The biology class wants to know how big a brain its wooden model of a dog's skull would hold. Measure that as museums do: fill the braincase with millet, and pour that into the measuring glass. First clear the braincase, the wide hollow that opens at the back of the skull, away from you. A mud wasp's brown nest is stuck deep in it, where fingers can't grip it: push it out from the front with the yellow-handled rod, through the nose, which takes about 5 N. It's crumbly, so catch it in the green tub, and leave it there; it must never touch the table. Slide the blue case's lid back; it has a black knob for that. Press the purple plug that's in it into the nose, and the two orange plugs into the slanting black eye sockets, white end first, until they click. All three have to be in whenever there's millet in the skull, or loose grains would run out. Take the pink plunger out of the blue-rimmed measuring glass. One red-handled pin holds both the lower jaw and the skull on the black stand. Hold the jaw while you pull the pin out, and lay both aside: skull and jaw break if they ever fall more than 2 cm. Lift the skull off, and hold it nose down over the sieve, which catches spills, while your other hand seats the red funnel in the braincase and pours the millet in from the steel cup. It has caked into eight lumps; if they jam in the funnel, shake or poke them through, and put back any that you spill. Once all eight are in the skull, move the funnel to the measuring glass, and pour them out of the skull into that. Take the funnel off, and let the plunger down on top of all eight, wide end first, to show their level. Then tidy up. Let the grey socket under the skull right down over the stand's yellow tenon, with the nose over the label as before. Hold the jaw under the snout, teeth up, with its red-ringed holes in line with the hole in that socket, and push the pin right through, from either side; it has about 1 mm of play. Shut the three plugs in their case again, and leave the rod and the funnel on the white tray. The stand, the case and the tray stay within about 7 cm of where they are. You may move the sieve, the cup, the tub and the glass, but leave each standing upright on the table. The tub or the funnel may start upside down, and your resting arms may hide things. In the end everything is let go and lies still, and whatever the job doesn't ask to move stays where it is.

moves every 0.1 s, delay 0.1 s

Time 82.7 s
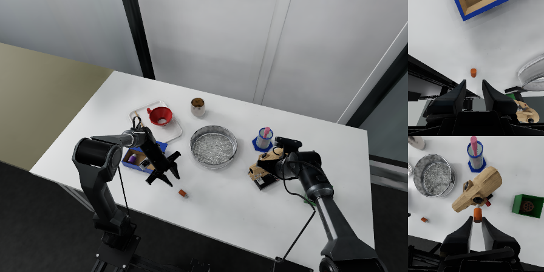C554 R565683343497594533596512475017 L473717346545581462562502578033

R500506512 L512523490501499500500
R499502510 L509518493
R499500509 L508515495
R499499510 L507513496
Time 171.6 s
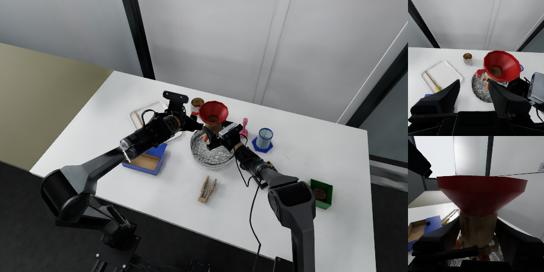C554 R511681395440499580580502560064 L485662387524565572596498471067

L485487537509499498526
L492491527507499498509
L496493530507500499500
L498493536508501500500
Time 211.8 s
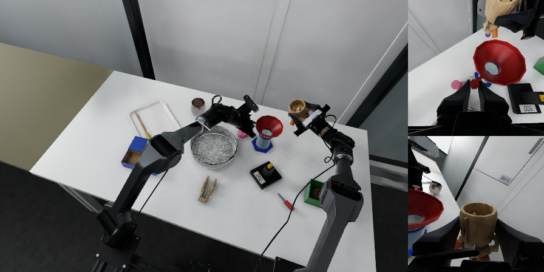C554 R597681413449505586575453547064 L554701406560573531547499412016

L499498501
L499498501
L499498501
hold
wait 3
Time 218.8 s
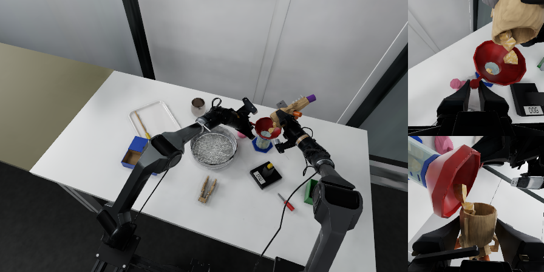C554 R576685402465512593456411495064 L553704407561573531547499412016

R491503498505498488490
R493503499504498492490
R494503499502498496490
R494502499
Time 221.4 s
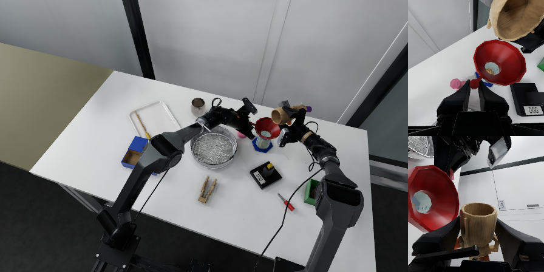C554 R578682404455511589514403519064 L553704407561573531547499412016

R502502500
hold
hold
hold
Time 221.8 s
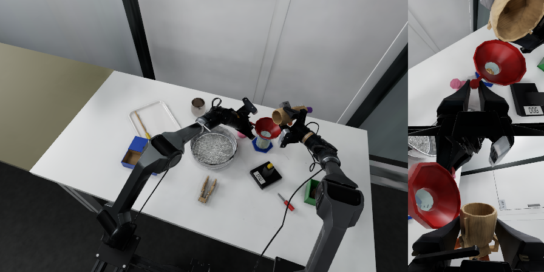C554 R579683404455511589514403519064 L553704407561573531547499412016

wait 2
R511492505
R521485510
R528474506500503502490
R529468500499506503490
R524470496499506504490
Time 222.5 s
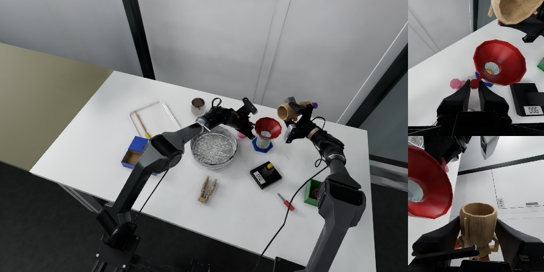C554 R585678406456511589515403519064 L553704407561573531547499412016

R522465495499511507490
R523461495500516510490
R525463495499520513490
R527467495499521516490
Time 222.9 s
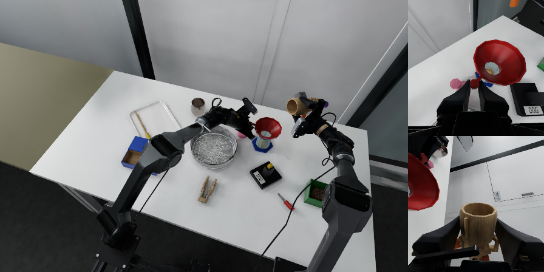C554 R591668405465509593524405518064 L553704407561573531547499412016

R527474494498521517490 L500492500
R526478494498520518490 L500484500
R525481493498519518490 L500477500
R523483492498519519490 L500472500
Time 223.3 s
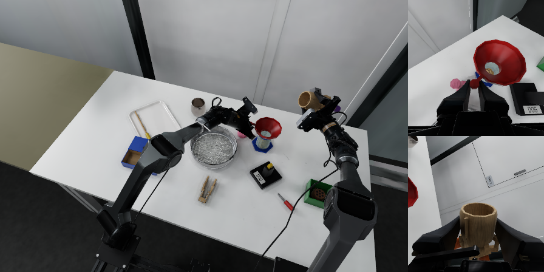C554 R600660404485506599544411512064 L553703407561573531547498412016

R521486490498518519490 L489472495
R519489489497518519490 L478474490
R515492490498515517490 L466483492500498500490
R512494490498513515490 L460490497
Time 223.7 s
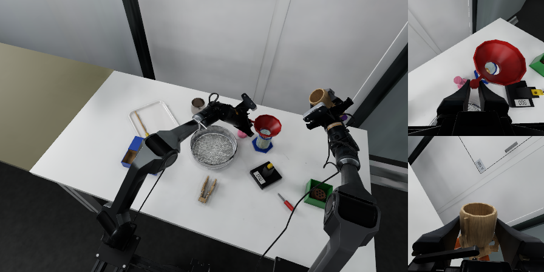C554 R609655401504507600562422503064 L549696404560574530547498412016

R510495490498511514490 L456494501501497499490
R505497493498507510490 L470495503502498499490
R504497493498507510490 L471495504502498498490
R504498492498508511490 L467496504
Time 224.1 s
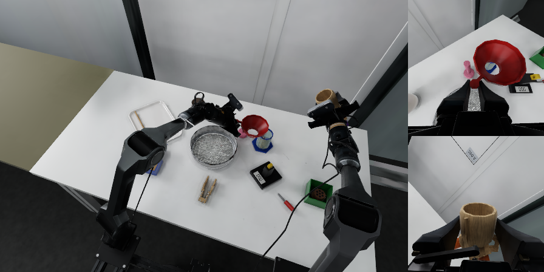C554 R613655399514510598572431496064 L537695403559575531548498412016

R505499490498509512490 L460498503501498499490
R503499492499507509490 L470497505
R503499491498506510490 L470498506
R503500490498506511490 L466499506
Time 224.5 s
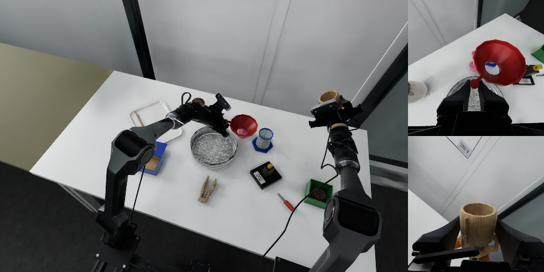C554 R616655397522513597579440491064 L525696403559574532550498413016

R503501489497508513490 L459501506501499499490
R501500492498506509490 L470500506
R500501491498506510490 L470500505
R500502490498506511490 L466501505500499499490
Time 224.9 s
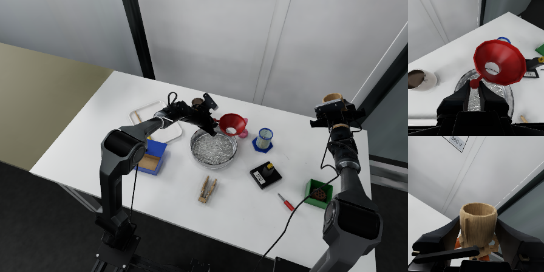C554 R618655395527518594585449485064 L514696405559574534551498414016

R500504488497507513490 L461503504
R499502491498505509490 L471502503
R498503490498505510490 L472502502499500500490
R498504489497506511490 L468503502
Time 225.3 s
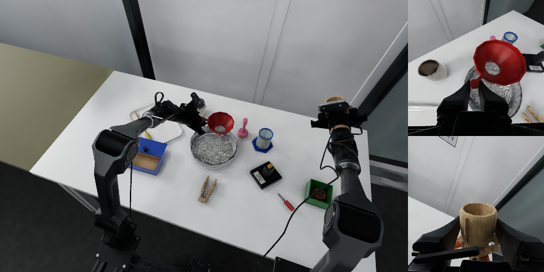C554 R620657392532523592589458480064 L502698408558573536553500415016

R498506488497507513490 L462504503
R497504491498505510490 L472503502
R496505490498505510490 L472503502499500499490
R494507489497505512490 L469503502
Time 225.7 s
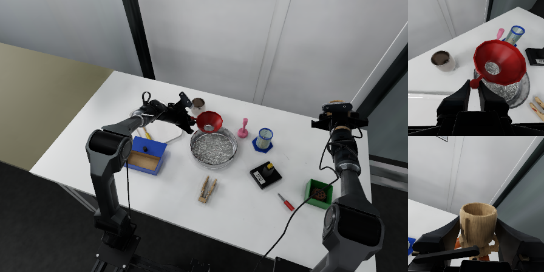C554 R621659390535529589591468474064 L491699411557574537554501416016

R493508488496506513490 L464505503
R494505491497504510490 L474503502
R493506490497505510490 L474504503
R492508489497505512490 L471507503498501498490
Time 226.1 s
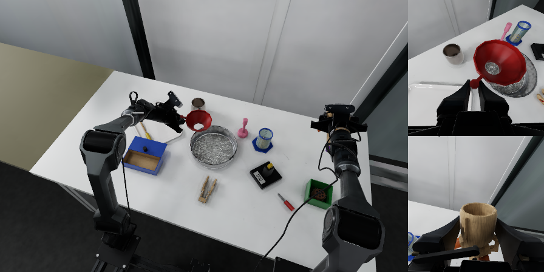C554 R621661387537536586593479469064 L480700413556573538555502416016

R491510487497506514490 L465510504497501498490
R492507490497504509490 L474509503497500498490
R491508490497505510490 L474509504497501498490
R490508489497505511490 L471508506498501498490
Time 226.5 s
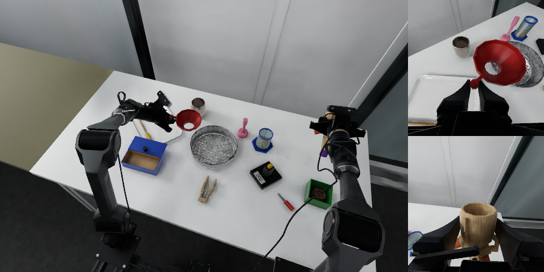C554 R620664384537543582593490463064 L469702415555574539556501417016

R489510487496506513490 L466509508499501498490
R491507490497504509490 L475505507
R489508489497504510490 L475505508
R487509488497505511490 L472506510499501497490
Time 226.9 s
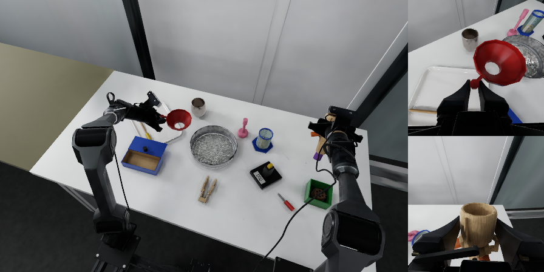C554 R619666381537549579591499458064 L458705418555574540557502418016

R485511487496506513490 L467509512498501497490
R488509490497504510490 L475507508
R487509489496504510490 L476508509
R485510488496504512490 L474509512499502499490
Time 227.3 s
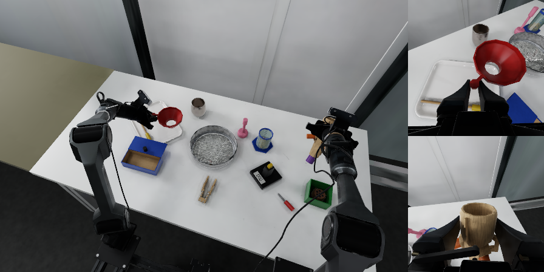C554 R616669379536555575587509452064 L448707423555573541559500419016

R483511486495505514490 L469511515
R486509489496503511490 L477509510
R484510488495504512490 L482513513499501499490
R480512487495504514490 L485517519
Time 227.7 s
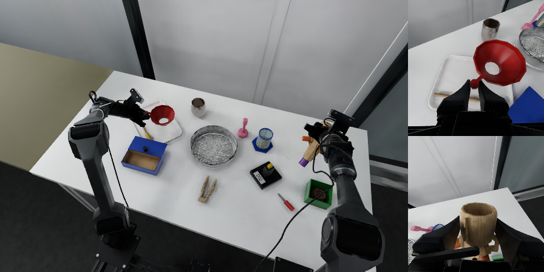C554 R613672376532562572583518447064 L438710429554573541560501420016

R480512487495504514490 L486518520498501498490
R475513485494504517490 L491524511
R471515483492505520490 L496529502498501498490
R465516481491505523490 L501524498498501498490
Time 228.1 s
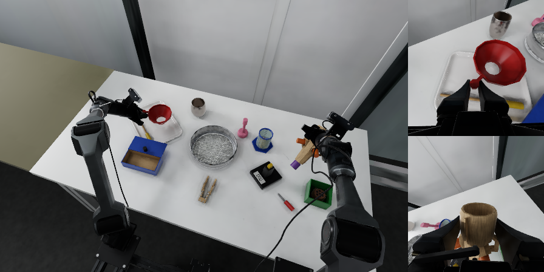C554 R608676373525570567577528442064 L435717435554573541560501420016

R462516480491505524490 L501517499
R460514480491505524490 L501509499
R459514481490505524490 L502505499
R457514481489504524490 L502503498499501498521
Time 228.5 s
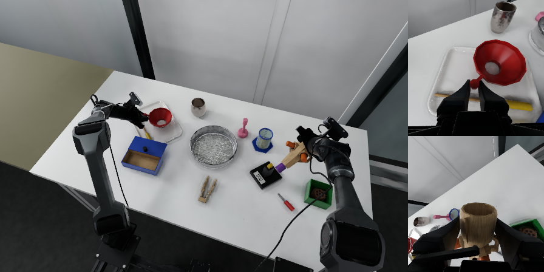C554 R599680368511579560563541434064 L434722435554574541560501420016

R456513482489503524490 L502503498499501498521
R467508486492501517490 L502503498499501498514
R469507489493501515490 L502503498
R471507491493501514490 L502503497
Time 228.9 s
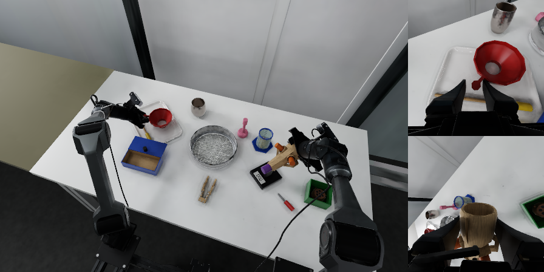C554 R588684364495585553551548428064 L434722435554573541560501420035

R471507491493501514490 L501502497
R474507492493500512490 L501501498
R479509495494499509490
R482511498495499507490
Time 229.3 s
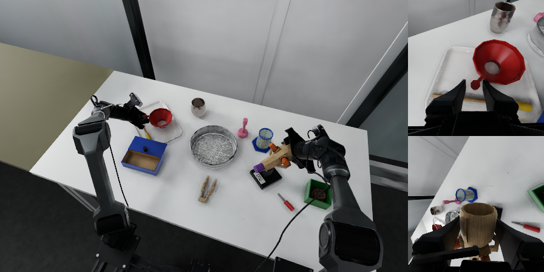C554 R582685363487585550544551426064 L435722434555573540559499419035

R484512499495499507490
R485512500495499506490
R486511500495499506490
R486510499495499506490
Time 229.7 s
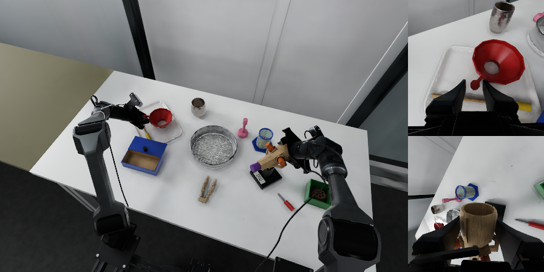C554 R579687364483586549541551424064 L435722434556573540559499419035

R487509498495499506490
R488508497496499504490
R490506496496499503490
R491505496497499503490
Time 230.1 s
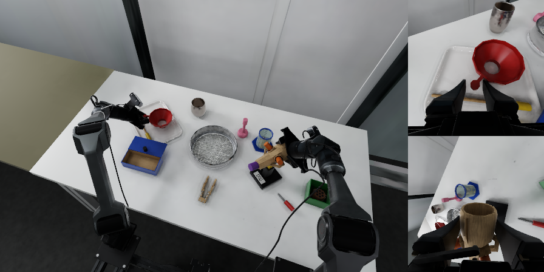C554 R578689365480586548539551424064 L435722434556573540559499419035

R492505495497499503490
R492506495497499502490
R493505495497499502490
R495505496497499502490
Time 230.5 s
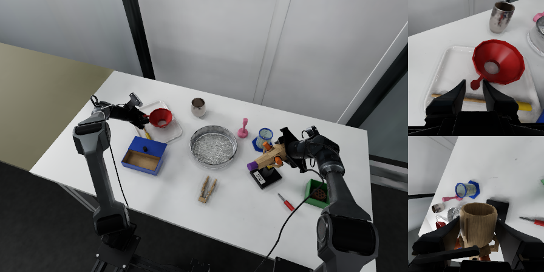C554 R577689365479586547539551424064 L435722434556573540559499419035

R497505497
R499503498
hold
hold
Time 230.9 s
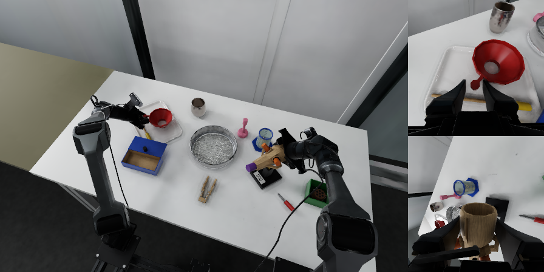C554 R576690364478586545539550423064 L435722434556573540559499419035

hold
L492490494
L485481489
L481464481501500500508
L480452474502499500508
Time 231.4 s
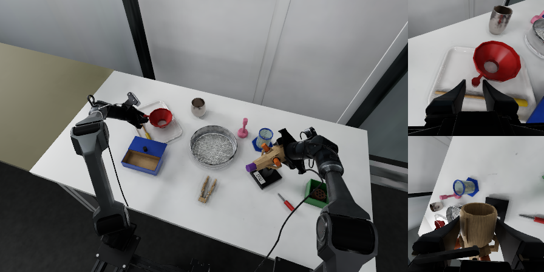C554 R576690364478586545538550423064 L432719433556572540559499419037

L493453468499496504500
L505457466495492508500
L510477473492488513500
L509493483492485516500
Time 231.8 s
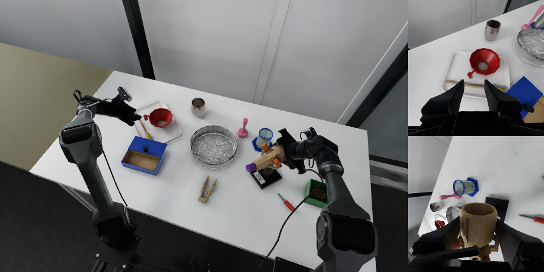C554 R576690364478586545538550423064 L430702424551575542563501422042

L505504496494483518500
L501507504497482519500
L502503514503482518500
L505498520508482518500
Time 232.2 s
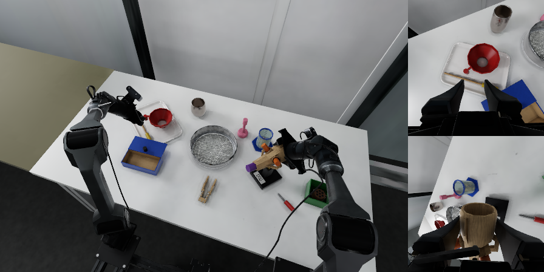C554 R576690364478586545538550423064 L433703422529586543573509433042

L512490527514485514500
L518484532519488511500
L516484527517492507500
L520483524517495503500
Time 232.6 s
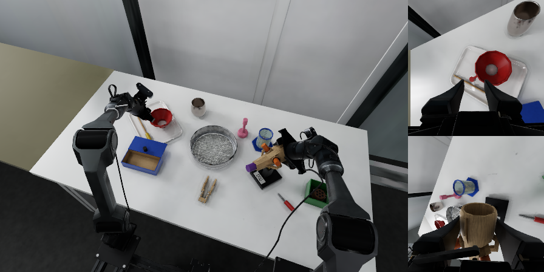C554 R576690364478586545538550423064 L437701429509583555580528446042

L526482523517498501500
L531480525518500499500
L537480523518502498500
L540482521517504497500
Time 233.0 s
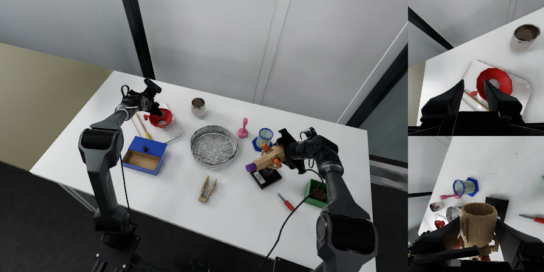C554 R576690364478587545538550423064 L446696436506573568581537454042

L541481519516504496500
L530485515512504497500
L532484512512505495500
L538483511513506494500
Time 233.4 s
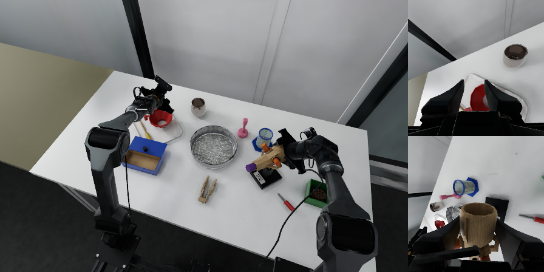C554 R576690364478586545538550423064 L457693440511563576580540455042

L544481511514507493500
L535485508511506495500
L536485506510507494500
L539485504510508492500
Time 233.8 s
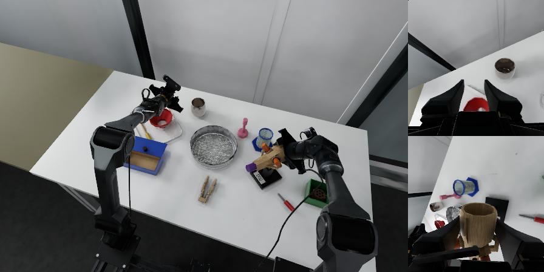C554 R576690364478586545538550423064 L468690442519555581580540454042

L545484504510510491500
L538486502509509493500
L540487499508510492500
L543487496507511491500
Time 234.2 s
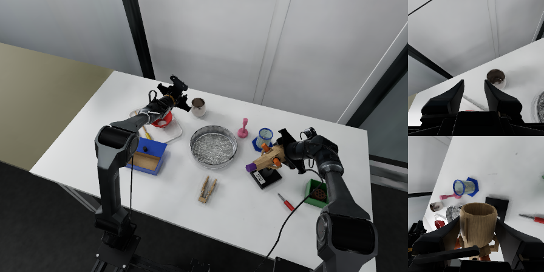C554 R576690364478587545538550423064 L479688443528548583579538451042

L549487494507512490500
L540488495506510492500
L540489492505511492500
L543490490505513491500
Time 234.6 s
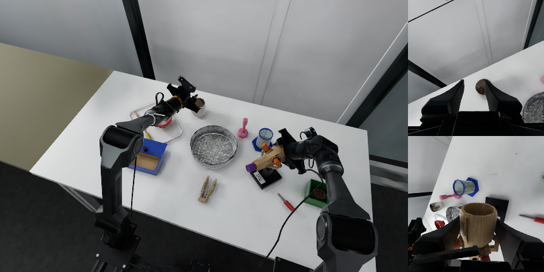C554 R576690364478587545538550423064 L491686442539542582577534446042

L548491487504515490500
L539492489504512492500
L540493485503513492500
L542493483502514491500
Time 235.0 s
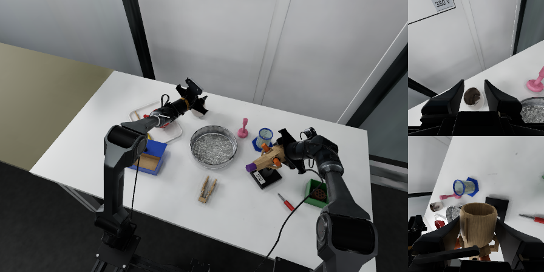C554 R576690364478587545538550423064 L502685439551537578573529438042

L547494480501516490500
L537494483501513492500
L537496480500514493500
L539498476499515492500
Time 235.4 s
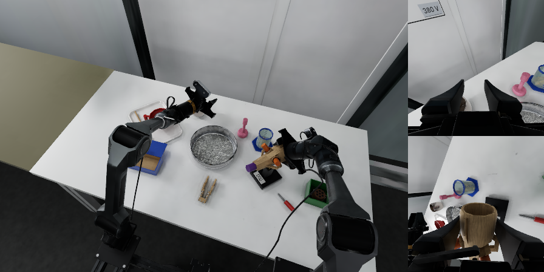C554 R576690364478587545538550423064 L513685434562533571567524430042

L543499473499517491500
L545502469498518491500
L545503466496519492500
L541503467496518493500
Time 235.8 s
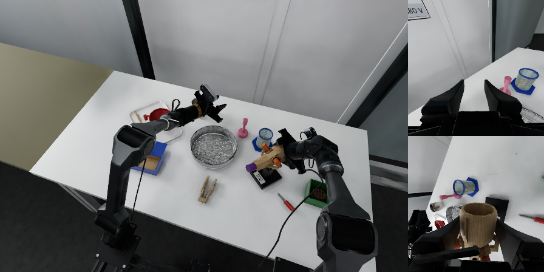C554 R576690364478587545538550423064 L524687427574530560558517420042

L538506466495519493500
L536509464494520493500
L531509467494518494500
L525514469493518495500
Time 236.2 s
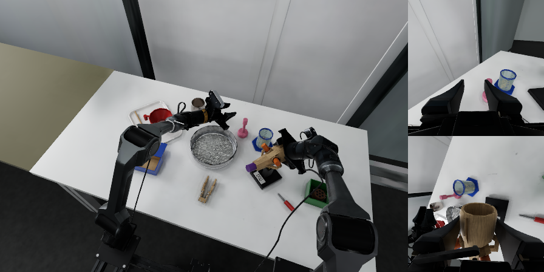C554 R576690364478587545538550423064 L534691419585529545544509411042

L520516472493518496500
L516517474493517496500
L512512478494513497500
L504507488497508497500
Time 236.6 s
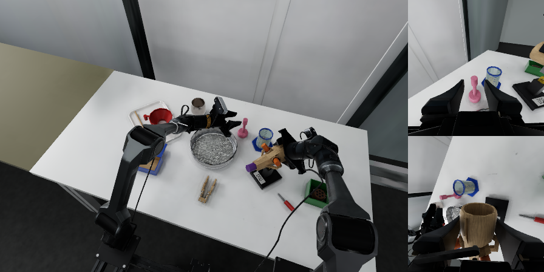C554 R576690364478587545538550423064 L540697411591529529530501405042

L498504496498505497500
L495503501499504498500
L495502501500504498500
L496502500500504498500
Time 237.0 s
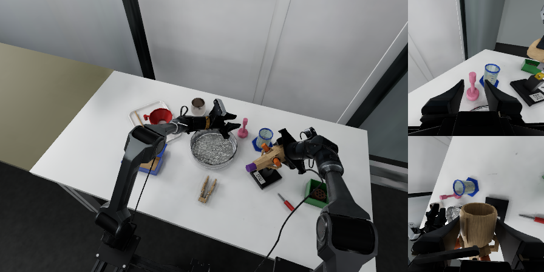C554 R576690364478587545538550423064 L539700412592529526527499404042

L497501498500504498500
L497502498500503498500
L497501498500503498500
L499500497500503498500
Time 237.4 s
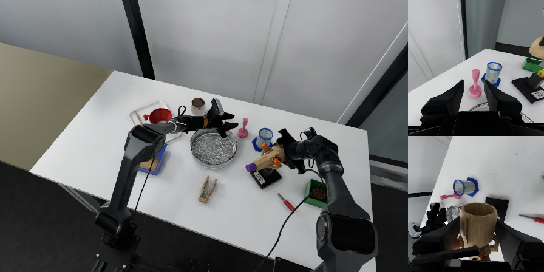C554 R576690364478587545538550423064 L537702413592529526527499404042

L501498496500504498500
L502497495501504498500
L503496494501504498500
L502496493500503499500
